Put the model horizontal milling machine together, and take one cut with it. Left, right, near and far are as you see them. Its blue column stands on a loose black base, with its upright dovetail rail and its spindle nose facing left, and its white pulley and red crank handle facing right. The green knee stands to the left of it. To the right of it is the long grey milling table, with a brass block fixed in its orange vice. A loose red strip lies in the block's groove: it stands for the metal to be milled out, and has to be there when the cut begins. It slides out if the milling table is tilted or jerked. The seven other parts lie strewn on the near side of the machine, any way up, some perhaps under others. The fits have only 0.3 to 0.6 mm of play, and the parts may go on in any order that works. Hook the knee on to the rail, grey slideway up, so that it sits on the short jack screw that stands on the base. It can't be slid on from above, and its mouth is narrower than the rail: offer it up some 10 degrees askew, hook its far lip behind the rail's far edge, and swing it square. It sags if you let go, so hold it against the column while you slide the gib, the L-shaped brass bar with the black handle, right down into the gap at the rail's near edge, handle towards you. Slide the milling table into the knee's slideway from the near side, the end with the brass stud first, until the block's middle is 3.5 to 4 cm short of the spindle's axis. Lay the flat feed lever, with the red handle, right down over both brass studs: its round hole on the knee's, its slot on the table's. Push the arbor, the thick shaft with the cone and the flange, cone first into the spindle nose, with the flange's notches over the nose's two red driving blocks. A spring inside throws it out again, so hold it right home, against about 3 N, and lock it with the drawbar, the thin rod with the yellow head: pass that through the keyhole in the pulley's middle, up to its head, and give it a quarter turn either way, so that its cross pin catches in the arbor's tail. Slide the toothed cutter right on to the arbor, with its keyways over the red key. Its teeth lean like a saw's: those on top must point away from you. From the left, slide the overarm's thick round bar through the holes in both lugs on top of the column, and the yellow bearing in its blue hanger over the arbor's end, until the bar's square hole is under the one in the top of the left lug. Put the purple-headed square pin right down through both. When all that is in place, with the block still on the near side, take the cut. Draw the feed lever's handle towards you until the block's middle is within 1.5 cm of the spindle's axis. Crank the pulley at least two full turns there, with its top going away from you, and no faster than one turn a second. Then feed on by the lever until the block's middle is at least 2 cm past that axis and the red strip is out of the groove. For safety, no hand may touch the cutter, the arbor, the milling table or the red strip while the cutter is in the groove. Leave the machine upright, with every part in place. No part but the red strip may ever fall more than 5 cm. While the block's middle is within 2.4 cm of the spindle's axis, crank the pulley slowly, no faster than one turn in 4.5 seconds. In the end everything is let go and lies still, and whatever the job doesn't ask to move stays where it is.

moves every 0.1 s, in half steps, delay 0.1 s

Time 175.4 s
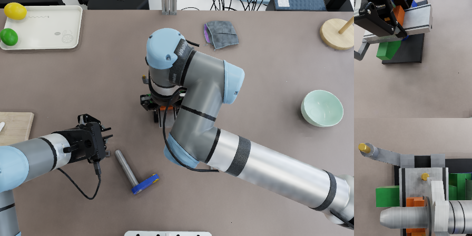C570 R494664317500600502599500511057 L453660297536582545521540411018

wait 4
R500500498500500500514
R500500498500500500512
R500500498500500500512
R500500498500500500512
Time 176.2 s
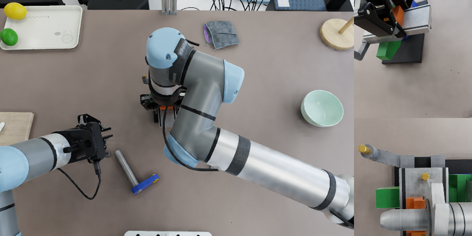C570 R494664317500600502599500511058 L453660297536582545521540411018

R500500498500500500509
hold
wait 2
R502492496500502502500
R501472490501512510500
